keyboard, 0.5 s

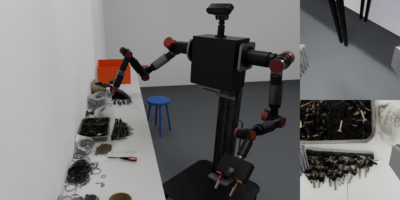R -264 595 1787, -41 91 -3, -8 -1 100, 70. L 335 791 982, -53 67 -53, -69 2 72, 70. Base. Camera 872, 0 34 94, 100 0 0

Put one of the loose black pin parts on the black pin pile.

B 25 3 2.1
